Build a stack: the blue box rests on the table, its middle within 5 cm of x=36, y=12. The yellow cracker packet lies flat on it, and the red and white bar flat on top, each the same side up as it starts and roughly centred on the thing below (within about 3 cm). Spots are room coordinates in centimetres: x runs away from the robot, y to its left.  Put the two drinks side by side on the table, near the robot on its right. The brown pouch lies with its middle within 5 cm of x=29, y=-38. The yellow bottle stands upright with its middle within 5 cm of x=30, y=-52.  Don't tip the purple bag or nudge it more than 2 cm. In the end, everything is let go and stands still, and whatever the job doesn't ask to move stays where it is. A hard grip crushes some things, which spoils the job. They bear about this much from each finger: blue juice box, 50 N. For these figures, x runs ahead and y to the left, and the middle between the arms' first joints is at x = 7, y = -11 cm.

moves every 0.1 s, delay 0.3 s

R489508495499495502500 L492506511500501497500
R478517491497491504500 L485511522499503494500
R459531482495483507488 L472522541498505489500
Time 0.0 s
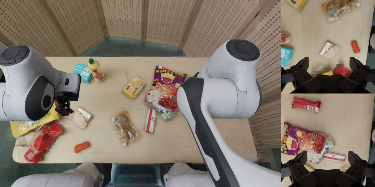C569 R558651303502600502498503400085e555570183 L430656300499600500501500400085e431570183

R443544476493476510488 L461532557496507485500
R434553471492472512481 L455539570494508483500
R430557470492471513492 L452544577493508482500
R430558470491470514485 L452546582492509482500
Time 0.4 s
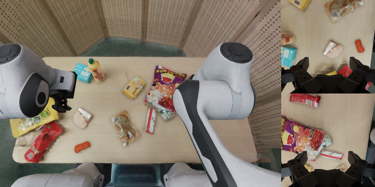C569 R547658299496600498513498401073e559570184 L422659309509600502497503400085e429566195

R431558472490470514491 L453547584493509482500
R432559473490470513488 L454548584493510483500
R433559473489470513495 L455548581493510483500
R433560473489470513494 L455549578493511482500
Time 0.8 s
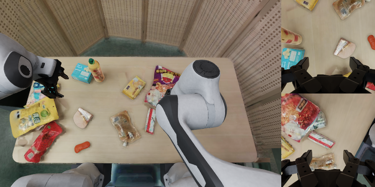C569 R527673289486598488542495410058e563568190 L407670329527596498489501401085e424564226

R433560473488470513500 L454550576494511482500
R433561474489470512495 L453554574495510482500
R433561475489470511500 L453556574496509482500
R436558479489472510495 L458557571496509482500
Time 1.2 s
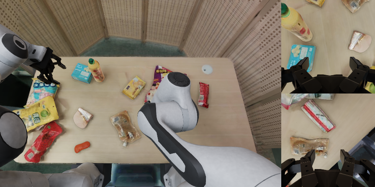C569 R509686281480595477566495425051e563564203 L396681347540591491482499402085e420573256

R439555482490474510500 L463554566497509483500
R457542491493482506500 L474542550498507487500
R468533495495487505500 L481532539499506490500
R476525497496491504500 L486523531500505491500
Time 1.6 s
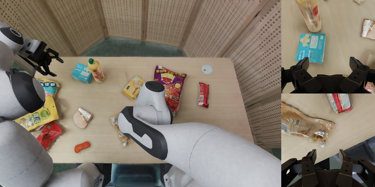C569 R489702271479589460586498449046e551562225 L381698367554583484474498404085e407598281

R483515499497494504500 L493511522500504493500
R488510499498497503500 L496504515500502495500
R492507500499498502500 L499502509500500497500
R494506499 L502499506500499497500
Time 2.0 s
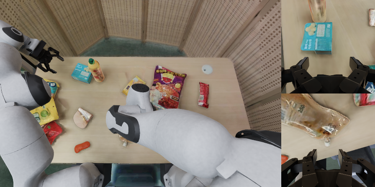C569 R484708270481588456590499457046e543564234 L377705374557579480469499405085e399616289

R494506499 L504498504499498497500
R495506498 L504499502499498497500
R495506499 L503501502499498497500
R497505500 L501502501
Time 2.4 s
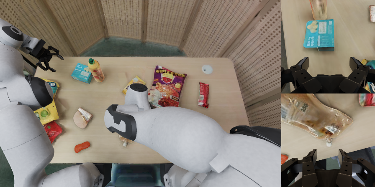C569 R483708270480587455591499459046e541564236 L376705376558579480468500405085e397622290

R498504501 L500503501
R499502501
hold
hold
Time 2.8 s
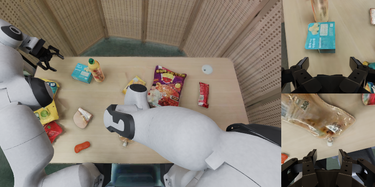C569 R482710270480587454591500459046e540565237 L376706376560578481469500405085e396624290

L501498500
L501498499
hold
hold
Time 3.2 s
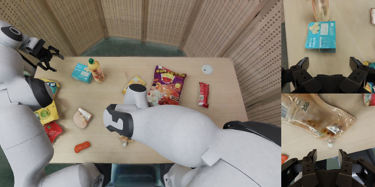C569 R482710270480587454591500459046e539565237 L376706376560577481469500405085e395625290

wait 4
R499509490493501503500
R497519480487501506500
R497531471480500509500
R498542467476500509500
R500544476481500506500
R499542487487500503500
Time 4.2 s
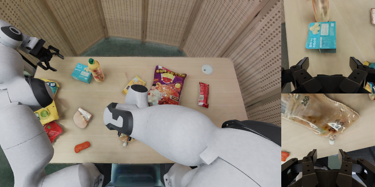C569 R479711266474582448591502458046e537567241 L377706377560578481469500405085e395624290

R497534496492499502500
R495525500495499501500
R495515502497500501492 L499501501
R496509504498500501492 L498502501
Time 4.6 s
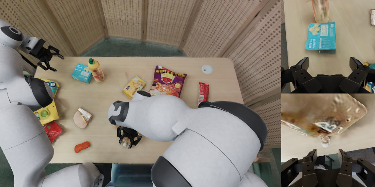C569 R481723259471572437591500458046e530572250 L377705376561577481469500405085e396624290

R498505504499500501460 L498502501
R500504503499500501461 L498501501
R500504503499501501463 L498501501
R501504502499501501477 L499501501
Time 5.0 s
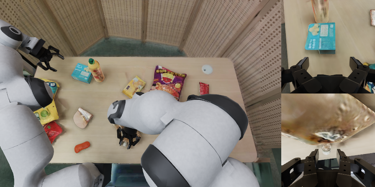C569 R479726259471571436591500459030e527575254 L377705376561577480469500405085e396623290

R501504502499500501482 L499501501
R501504502499500500482
R501504502499500500482
R501504501
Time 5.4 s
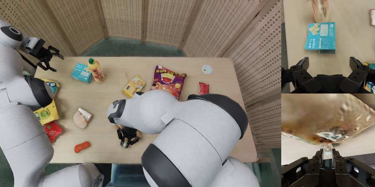C569 R479726259470571436591500458019e527575254 L377705376560577481470500405085e396623290

R501504501
R501504501
R501504501
R501491501
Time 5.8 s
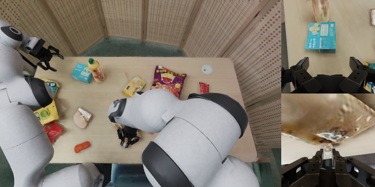C569 R479726259470570436591500458019e527575255 L377705376560578481470500405085e396623290

R501479501
R501469501
R501460501
R502461499
R504466498
R506473496
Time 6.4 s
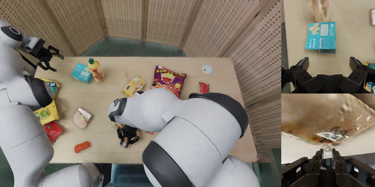C569 R478723260469570436590501457019e528574254 L377705376560578481470500405085e396623290

R509478494500499497490
R510481492500499497490
R510482492500499497490
R507482495
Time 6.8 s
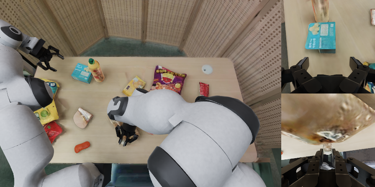C569 R477720261468570436590502457019e530573252 L377705376560578481469500405085e396623290

R503483499
R499485503
R497489505
R496495504
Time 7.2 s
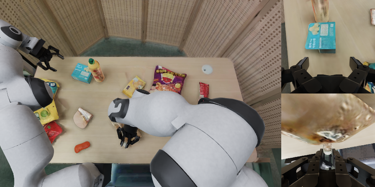C569 R480717258471570434591498458019e532571249 L377705376560578481469500405085e396623290

R497500502
R498504500
R499505499
R499505500
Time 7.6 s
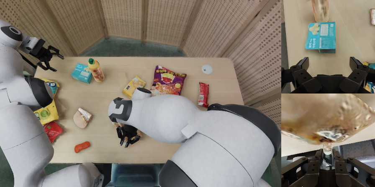C569 R480714259470571436591500458019e534569246 L377705376560578481469500405085e396623290

R499505500
R499505501
R499505501
R499505502
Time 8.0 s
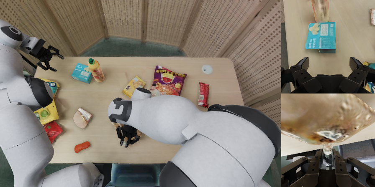C569 R480714259470571436591500458019e534569246 L377705376560578481469500405085e396623290

R499504502
R498503502
R497502503
R497501503
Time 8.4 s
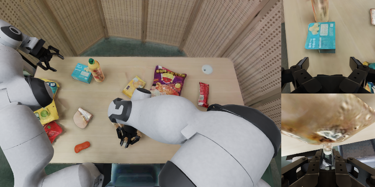C569 R480715258471571436591499458019e534569247 L377705376560578481469500405085e396623290

R497501503
R498500502
hold
hold
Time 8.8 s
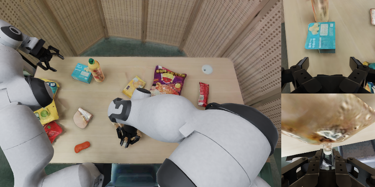C569 R480715259470571436591499458019e533570247 L377706376560578481469500405085e396624290

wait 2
R516498499500499500490
R531496499500497500490
R556492498500496500490
R575486497500495501490
R588480495499495502490
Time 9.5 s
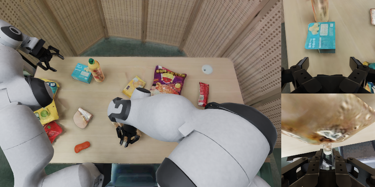C569 R482716260472571436591499460019e534569248 L377706376560578481469500405085e396624290

R592473493499495502490
R591472490500496503490
R587474486500496503490
R583479481501497503490
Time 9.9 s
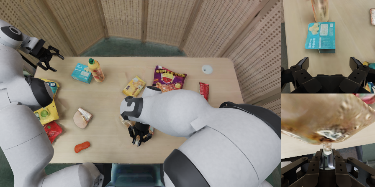C569 R507716261478571433594497466019e541567246 L377706376560578481469500405085e396624290

R580484477501499503490
R577490474
R575494471500501503490
R573497469500502503490
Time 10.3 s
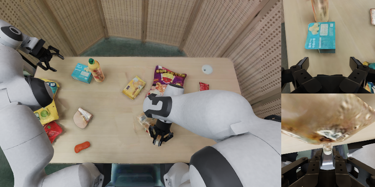C569 R530713260480571432595497470019e550565243 L377706376560578481469500405085e396624290

R571500469501502503490
R557508471501502503490
R544515474502502502490
R524524478
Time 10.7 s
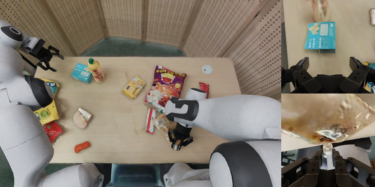C569 R554714253480570431595497470019e558564240 L377706376560578481469500405085e396624290

R511532480
R504533483
R501531486
R498522490497500502490
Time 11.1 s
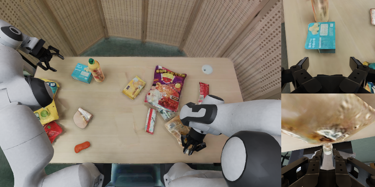C569 R565720249478572435595499467019e561565244 L377706376560578481469500405085e396624290

R497513493
R496506497499501502527
R496503498499502502527
R496503498500502501527
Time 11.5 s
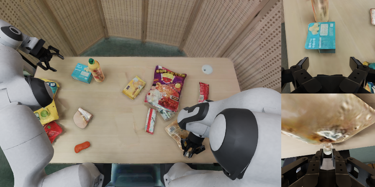C569 R566725246479571433595499469019e560568251 L377706376560578481469500405085e396624290

R496503498500502501519
R497503497499502501507
R498502496
R499502497
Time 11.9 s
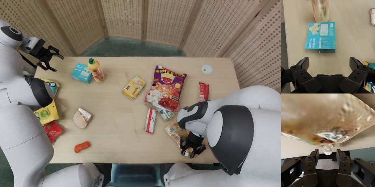C569 R565726247478571433595499469046e560569253 L377705376560578481469500405085e396624290

hold
hold
hold
R500499502
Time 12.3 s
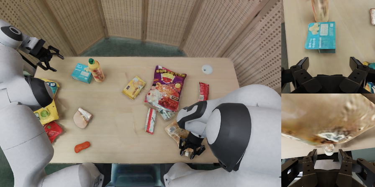C569 R565726245477570433595499468046e560569254 L377706376560578481469500405085e396624290

hold
hold
hold
hold
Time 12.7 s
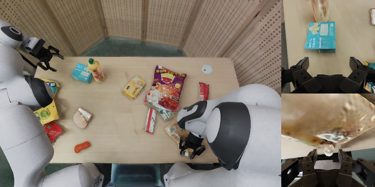C569 R565727246477570433595499467046e560569255 L377706376560578481469500405085e396624290

hold
R503488510 L502512501
R506477520 L503523502500501501500
R495463538502503499500 L505536503
R485451553504506497500 L507544504500502502500
R464447559506510494500 L507543504
R444447560508513492500 L506538503
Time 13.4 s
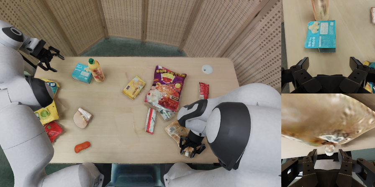C569 R565724250476569432594500467046e560568252 L377710376560578481469500405085e396626291

R429451557508515491505 L504530503
R424455552508516491505 L502525503
R425457550507516491507 L501515502
R429459549507517492500 L500507502
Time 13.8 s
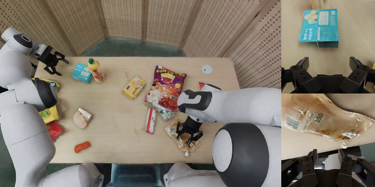C569 R550710271472576441589497454048e558564241 L378723377559578480468499405085e396632292

R431459550506517492500 L500501502
R432459551506517492500 L500498502
R432459552506518492500 L500498502
R432460553507518492500
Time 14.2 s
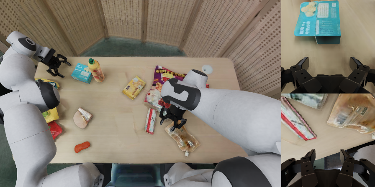C569 R531702286470581451581495442052e555563235 L378727377558579479468499405085e396635292

R432461554507518492506
R432463554507518492506
R432464555507518491507
R432467557507518491500
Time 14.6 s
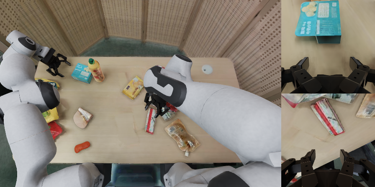C569 R507689304468587463569495428055e552563234 L378726377558579480467499405085e396635292

R431470559506518491500
R432472560506518491500
R434474562506518490500
R435475564506518489500
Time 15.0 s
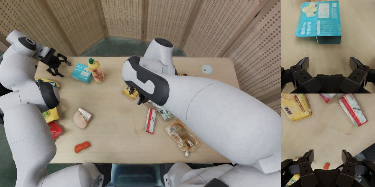C569 R486677319468592476555497416060e547564237 L378726377558579480467500405085e396635292

R434477566506516490506
R433478568506515490506
R434483569505511492505
R434486569503507494500
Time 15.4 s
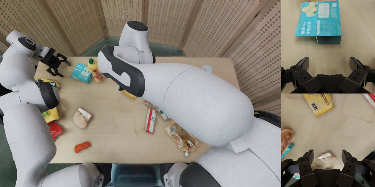C569 R468670333470594484542498409060e540568246 L378726377558579480467500405085e396635292

R439490566501504495500
R442492566501502495500
R455494555501502495500
R464494545502502495500
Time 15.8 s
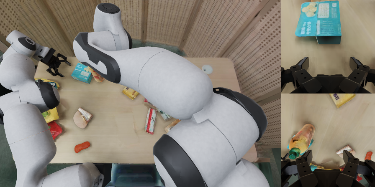C569 R446666352472595489535500406065e529579261 L378726377558579480467500405085e396635292

R479494530502502495500
R490491518503502495500
R498489510503502495500
R502487505503503495500
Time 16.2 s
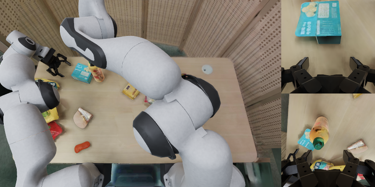C569 R435667362472595488535499406065e522589271 L378726377558579480467500405085e396635292

R503487503503503495500
R504488502503503495500
R503490501502502495500
R502493500502501497500
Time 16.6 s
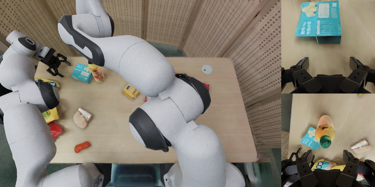C569 R434667365472595489534499406065e520593274 L378726377558579480467500405085e396635292

R503496499
R503499500
R504500500
R504500499
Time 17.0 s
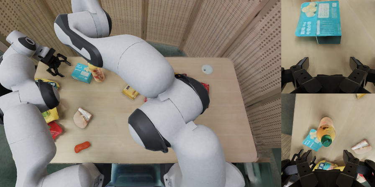C569 R433664365475596491533500406065e519593273 L378726377558579480467500405085e396635292

R502500498
R501500497
R501500497
R501500497
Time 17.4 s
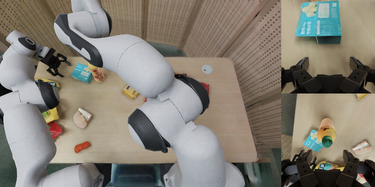C569 R434665366476597491533500405065e519593273 L378726377558579480467500405085e396635292

hold
hold
hold
R499500502
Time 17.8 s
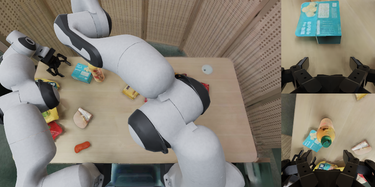C569 R435664364476597491533499406065e520593273 L378726377558579480468499405085e396635292

R499500502
hold
hold
hold
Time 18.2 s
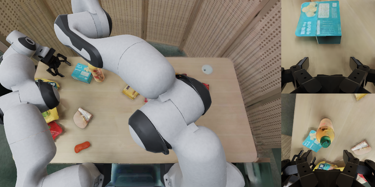C569 R435664364476597491533500405065e520592272 L378726377558579480468499405085e396635292

R497512502
R496524503
R496533504
R495538504
R495537504499499500495
R494533504499499500495
R494526504
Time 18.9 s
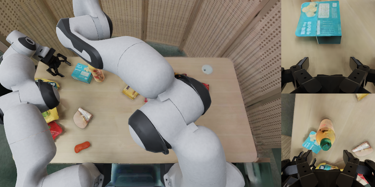C569 R435671365476597492532500405065e519593273 L379726377558579480468499405085e396635292

R494521504
R495514503500499501495
R495510503500499501495
R495507503500499501490
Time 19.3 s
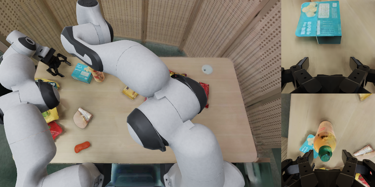C569 R435678365477597491532499405060e518595274 L379726377558579480468499405085e396635292

R495505503500499501495
R495505503500499501460
R495505503500499501460
R495505503500499501460
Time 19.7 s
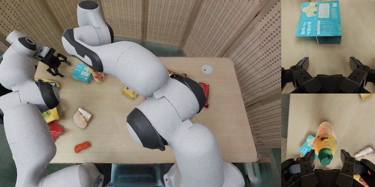C569 R435679365477597491532499405050e518596274 L379726377558579480468499405085e396635292

R495504502500500501466
R496504501499500501471
R496504501499500501471
R497504501499500501471
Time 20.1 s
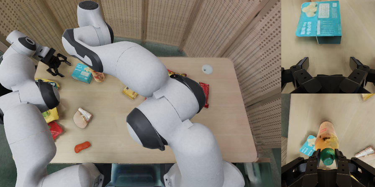C569 R434680365477597492533500406030e518596275 L379726377558579480468499405085e396635292

R497504500
R498504500
R499504499
R499504499
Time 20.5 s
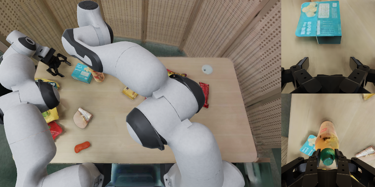C569 R434680366476597492533500406030e518596275 L379726377558579480468499405085e396635292

R500490499
R500477499
R500460499
R500444499
R500438500
